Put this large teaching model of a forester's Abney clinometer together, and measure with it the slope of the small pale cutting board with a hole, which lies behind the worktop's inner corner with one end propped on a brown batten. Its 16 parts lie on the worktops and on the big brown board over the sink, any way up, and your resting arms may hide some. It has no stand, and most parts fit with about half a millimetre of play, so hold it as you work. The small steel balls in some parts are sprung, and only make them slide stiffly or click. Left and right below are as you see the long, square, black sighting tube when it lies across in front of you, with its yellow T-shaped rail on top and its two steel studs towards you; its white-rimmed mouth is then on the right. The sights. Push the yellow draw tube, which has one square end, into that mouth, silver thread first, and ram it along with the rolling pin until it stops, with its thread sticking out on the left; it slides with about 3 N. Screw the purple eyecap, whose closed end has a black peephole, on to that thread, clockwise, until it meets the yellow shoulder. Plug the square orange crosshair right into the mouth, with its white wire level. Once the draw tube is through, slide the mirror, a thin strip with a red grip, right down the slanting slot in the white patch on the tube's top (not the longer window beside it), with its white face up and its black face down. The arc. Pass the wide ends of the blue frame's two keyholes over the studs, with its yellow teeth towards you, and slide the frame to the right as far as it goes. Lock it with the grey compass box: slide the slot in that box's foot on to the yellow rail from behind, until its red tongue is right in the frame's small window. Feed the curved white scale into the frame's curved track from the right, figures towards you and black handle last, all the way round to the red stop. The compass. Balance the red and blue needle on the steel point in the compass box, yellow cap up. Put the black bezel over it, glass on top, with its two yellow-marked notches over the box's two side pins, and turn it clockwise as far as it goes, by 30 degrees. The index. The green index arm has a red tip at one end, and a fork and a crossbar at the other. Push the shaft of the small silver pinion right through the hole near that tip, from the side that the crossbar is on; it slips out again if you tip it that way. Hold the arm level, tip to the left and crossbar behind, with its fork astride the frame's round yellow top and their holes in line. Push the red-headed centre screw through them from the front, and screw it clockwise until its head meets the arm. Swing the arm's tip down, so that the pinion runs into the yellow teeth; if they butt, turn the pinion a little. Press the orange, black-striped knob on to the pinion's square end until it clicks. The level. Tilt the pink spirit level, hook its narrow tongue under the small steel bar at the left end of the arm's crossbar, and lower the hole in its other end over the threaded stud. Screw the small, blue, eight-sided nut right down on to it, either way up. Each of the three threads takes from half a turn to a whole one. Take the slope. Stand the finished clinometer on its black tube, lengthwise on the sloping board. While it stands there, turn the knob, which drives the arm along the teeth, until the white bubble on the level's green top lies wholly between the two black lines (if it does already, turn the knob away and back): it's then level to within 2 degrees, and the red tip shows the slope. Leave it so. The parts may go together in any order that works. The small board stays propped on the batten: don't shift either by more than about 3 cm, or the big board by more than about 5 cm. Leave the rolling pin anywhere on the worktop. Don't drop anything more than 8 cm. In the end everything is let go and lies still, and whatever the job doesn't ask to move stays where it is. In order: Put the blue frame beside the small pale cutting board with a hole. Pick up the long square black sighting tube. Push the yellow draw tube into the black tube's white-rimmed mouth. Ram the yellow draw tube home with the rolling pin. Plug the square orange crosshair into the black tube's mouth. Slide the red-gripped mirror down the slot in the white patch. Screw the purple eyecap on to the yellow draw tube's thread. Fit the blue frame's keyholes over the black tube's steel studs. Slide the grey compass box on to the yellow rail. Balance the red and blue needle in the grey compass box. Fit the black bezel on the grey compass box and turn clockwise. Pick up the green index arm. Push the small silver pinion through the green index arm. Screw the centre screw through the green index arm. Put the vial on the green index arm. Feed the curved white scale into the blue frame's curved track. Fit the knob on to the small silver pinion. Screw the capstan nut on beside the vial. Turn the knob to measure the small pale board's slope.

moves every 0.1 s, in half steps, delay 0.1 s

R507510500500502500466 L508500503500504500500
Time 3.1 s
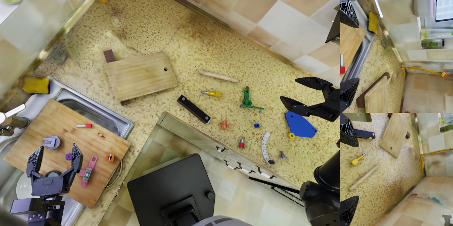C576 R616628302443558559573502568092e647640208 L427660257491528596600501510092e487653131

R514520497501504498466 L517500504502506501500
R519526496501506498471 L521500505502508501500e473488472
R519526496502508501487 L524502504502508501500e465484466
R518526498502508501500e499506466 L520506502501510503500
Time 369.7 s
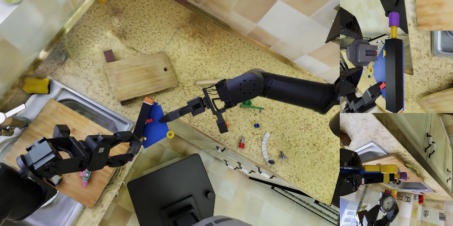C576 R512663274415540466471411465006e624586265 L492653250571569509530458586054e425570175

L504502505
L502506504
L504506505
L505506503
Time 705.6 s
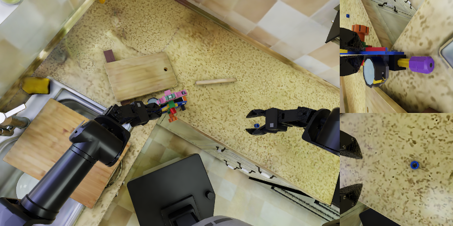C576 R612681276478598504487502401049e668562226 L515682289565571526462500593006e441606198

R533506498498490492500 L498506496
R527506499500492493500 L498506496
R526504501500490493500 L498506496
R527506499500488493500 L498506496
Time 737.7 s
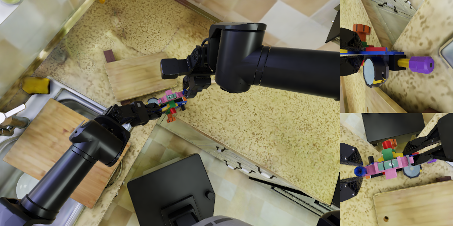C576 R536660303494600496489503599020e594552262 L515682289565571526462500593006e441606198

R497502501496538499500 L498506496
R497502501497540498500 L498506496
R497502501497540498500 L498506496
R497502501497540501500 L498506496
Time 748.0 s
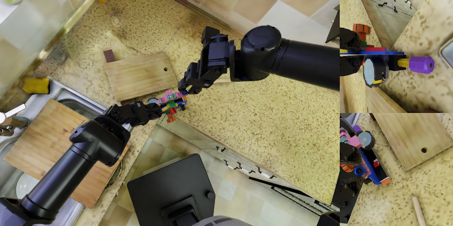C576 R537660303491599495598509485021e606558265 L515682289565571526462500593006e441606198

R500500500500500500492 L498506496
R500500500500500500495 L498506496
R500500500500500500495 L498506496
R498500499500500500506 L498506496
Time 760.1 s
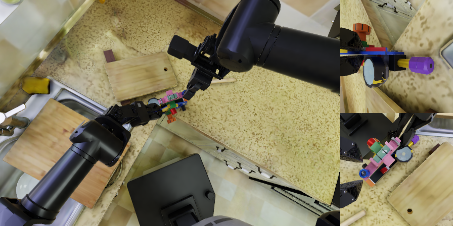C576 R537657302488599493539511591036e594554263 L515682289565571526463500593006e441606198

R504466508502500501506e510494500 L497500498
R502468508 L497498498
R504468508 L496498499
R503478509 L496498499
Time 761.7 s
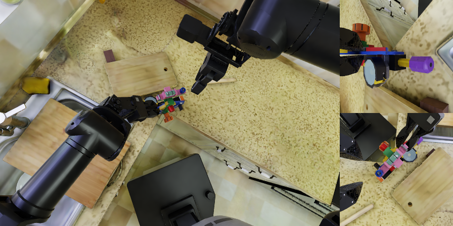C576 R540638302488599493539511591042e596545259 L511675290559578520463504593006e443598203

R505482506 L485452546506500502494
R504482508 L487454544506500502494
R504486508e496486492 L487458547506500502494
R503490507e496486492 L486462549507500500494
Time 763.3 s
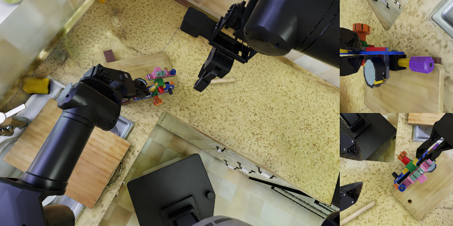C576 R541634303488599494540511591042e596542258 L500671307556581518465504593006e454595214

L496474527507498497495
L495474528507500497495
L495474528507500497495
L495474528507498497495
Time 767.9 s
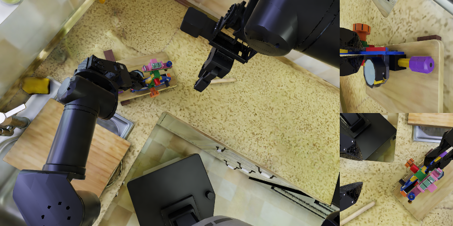C576 R541634303488599494540511591042e596542258 L496672315556580521465501594006e466598219

L498508496
L498506496
L498506496
L498506496
L499504497
L499504497
L499504497
L498504499
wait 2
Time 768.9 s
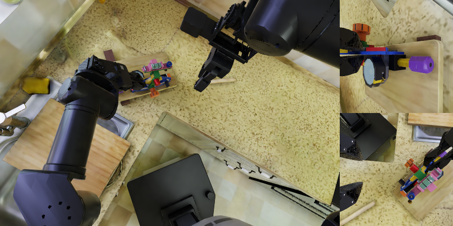C576 R541634303488599494540511591042e596542258 L496673315556580520465501594006e466598219

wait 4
L499504497
L497500498502500501514
L497496498502500501509
L489482495500500500512
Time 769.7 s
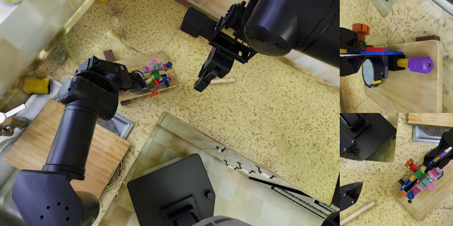C576 R541634303488599494540511591042e596542258 L496673315556581520466500594010e464597219

L478464497501498498507
L476454493504492501519
L482450487507486500516
L501458477512480501512
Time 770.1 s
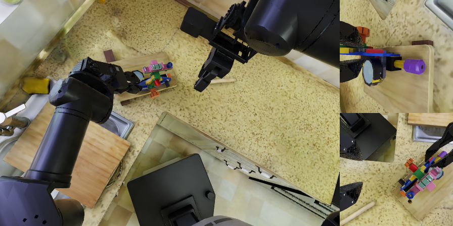C576 R541634303488599494540511591042e596542258 L492670312554581523462500592025e456595215

L513470475515474503505
L527478468516472501506
L532480468516470501505
L530484467514468500508
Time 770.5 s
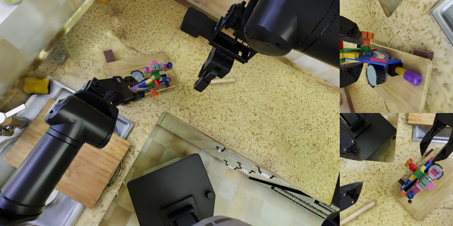C576 R541634303488599494540511591042e596542258 L493667307544580541443490582035e442594204

L530482470516468501506
L528484473516468501508
L527486475515470503506
L526488479515468503508
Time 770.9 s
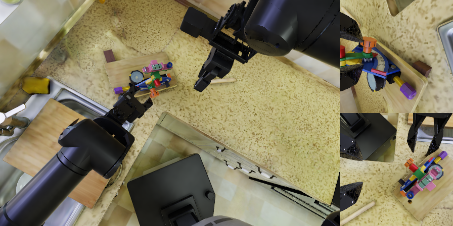C576 R541634303488599494540511591042e596542258 L498666301530576558426480564043e438599197

L527490482516468501506
L529492483516468501508
L530494484514468500506
L531494490514468500509
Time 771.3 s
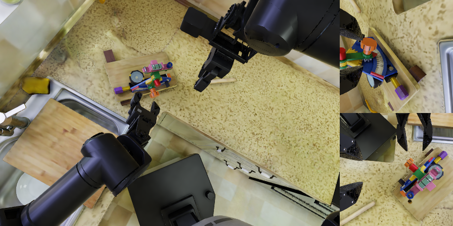C576 R541634303488599494540511591042e596542258 L501667297508569572413470538052e441610194

L528498490514468500506e542564502
L529500493514468500500e548564504
L531502494514468500500
L528502498513468502500
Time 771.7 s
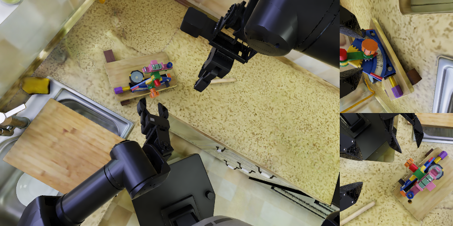C576 R541634303488599494540511591042e596542258 L504667296490562578408465516057e448620195

L524506500513466502500
L523508501513466502500
L523510501512470501500
L518506503507480500500
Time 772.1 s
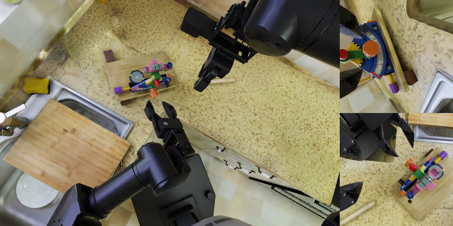C576 R541634303488599494540511591042e596542258 L508669296470553579408462490057e460630197

L512504504507482500500
L508500506509480501500
L513506502509480501500
L512504504509480501500
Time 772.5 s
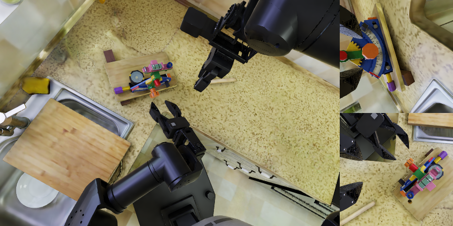C576 R541634303488599494540511591042e596542258 L510670296458548577411462475057e469634198

L509504504506482502500
L505500503503490499500
hold
L496494502
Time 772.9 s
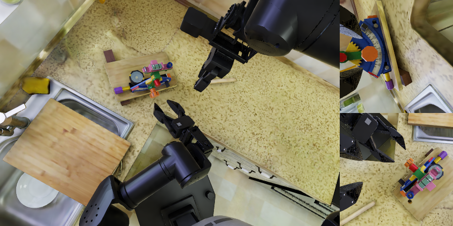C576 R541634303488599494540511591042e596542258 L513671296451545575414462467057e475637199

L495494504
L495494504
L498496503
L498496503
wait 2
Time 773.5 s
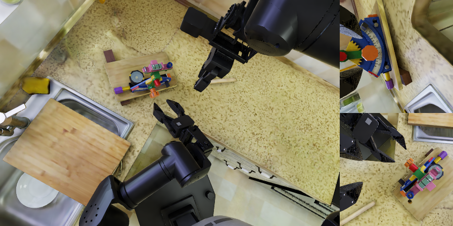C576 R541634303488599494540511591042e596542258 L512671296451545574414462466057e475636199

hold
hold
L492510512502500501495
L484518523501500503495
L486514517501500503495
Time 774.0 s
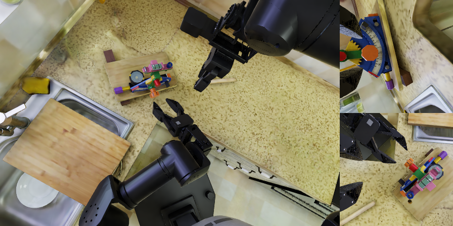C576 R541634303488599494540511591042e596542258 L511672298451545575414462465056e475636199

L491510516
L493512517501502503500
L489514516
L493510514
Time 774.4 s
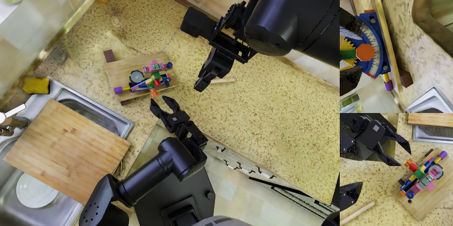C576 R541634303488599494540511591042e596542258 L508674301450544575415461465053e475636200

L495508511
L495506511
L495506511
L497504508
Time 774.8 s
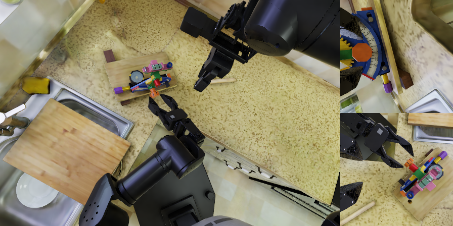C576 R541634303488599494540511591042e596542258 L507676304450544575415461466053e475635201

L498504506
L497504508
L499502504502500501495
L502500501502500501495
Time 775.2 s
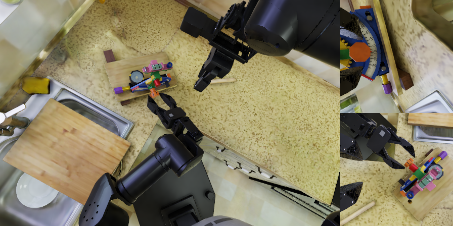C576 R541634303488599494540511591042e596542258 L505677305450543575415461465052e475635201

L504502501500502500490
L503502499500502500490
L501502498500500500490
L500502500500500500490
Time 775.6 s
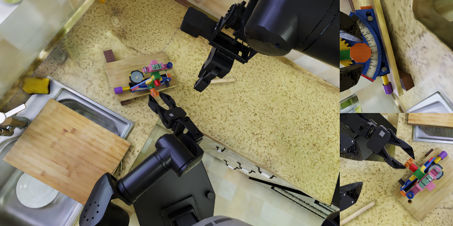C576 R541634303488599494540511591042e596542258 L506677305450543575415461465042e476635201

L500502500500500500490
L500502500500500500490
L500500500500500500495
L500500500500500500495
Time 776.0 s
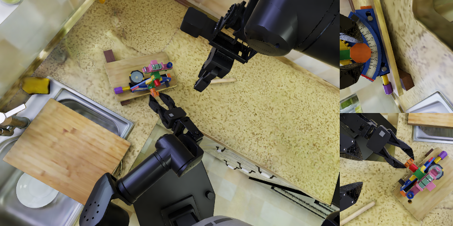C576 R541634303488599494540511591042e596542258 L506677305450543575415461465038e476635201

L500500500500500500495
L500500500500500500505
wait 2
L502502501504500491500
L504502501508500478500
L503502499510500471500
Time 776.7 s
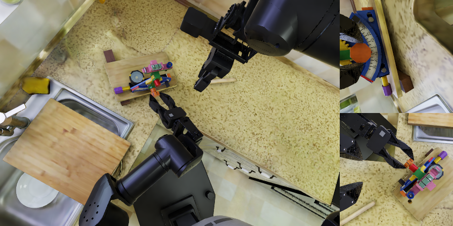C576 R541634303488599494540511591042e596542258 L507677306452544576413466465038e475635200

L503502499512502465500
L503502499513502463500
L503502499512500465500
L503502499512500465500
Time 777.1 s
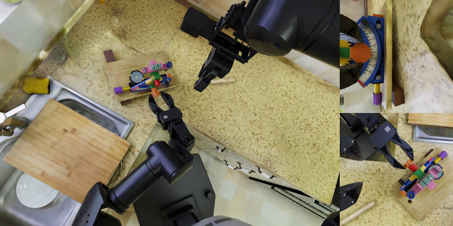C576 R541634303488599494540511591042e596542258 L508677306464547581407491464038e470639194

L504502501513500463500
L503502499513500463500
L503502499512500465500e483510469
L503502499512500465500e486510468
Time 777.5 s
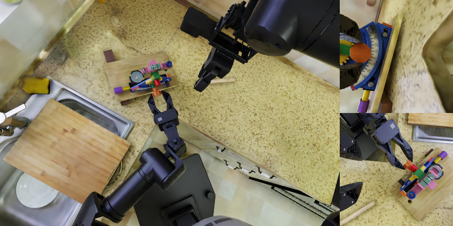C576 R541634303488599494540511591042e596542258 L509677307477547585408519465038e467642186

L503502499512500465500
L504502498512500465500
L503502499513500463500
L503502499512500465500
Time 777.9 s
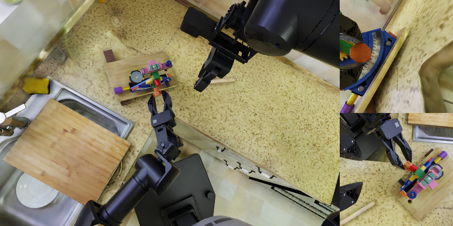C576 R541634303488599494540511591042e596542258 L511677307491542590418548469038e466645179

L503502499511500466500
L500502500509500472500
L498502499506500480500
L498502499502500489500
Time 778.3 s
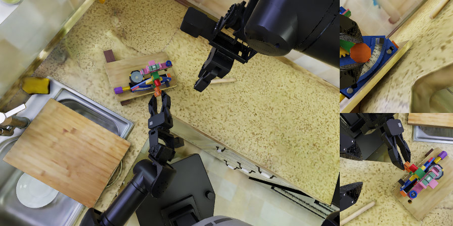C576 R541634303488599494540511591042e596542258 L511677307498536593428564474038e466647175

hold
hold
hold
L500502500500500500515
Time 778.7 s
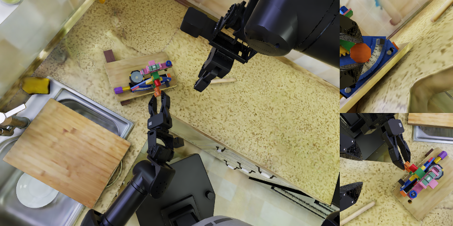C576 R541634303488599494540511591042e596542258 L511677307499536593430566474038e467647174

L500502500500500500515
L500500500500500500512
L499498502500500500505
hold
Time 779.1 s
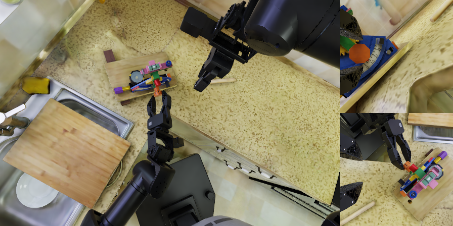C576 R541634303488599494540511591042e596542258 L511677307499536593430566474051e466647173

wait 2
L501494488
L499490477
L500486461500500500508
L500484454500500500508
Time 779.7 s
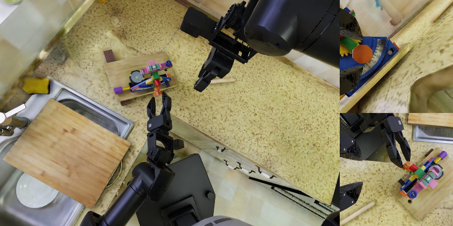C576 R541634303488599494540511591042e596542258 L511676304499536593430566474052e465647172

L505490465500500500507
L503492471
L502492472
L502492472
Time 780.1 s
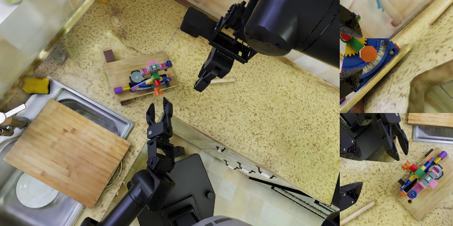C576 R541634303488599494540511591042e596542258 L511673298499536593430566474059e462647167

L503494478
L504496481
L501496484
L501496484
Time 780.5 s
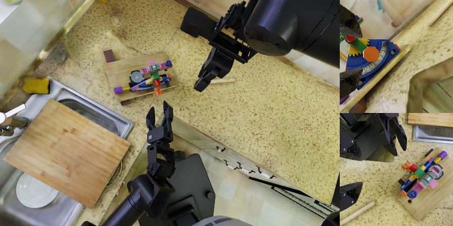C576 R541634303488599494540511591042e596542258 L511672294499536593430566474059e461647164

L501496484
L501498484
L502500489
L502500494
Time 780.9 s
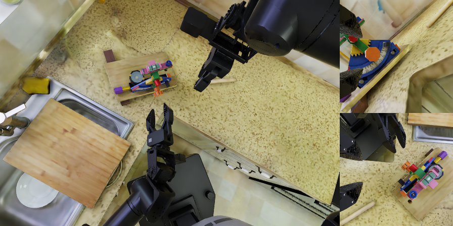C576 R541634303488599494540511591042e596542258 L511671291499536593430566474059e460647163

hold
hold
hold
hold
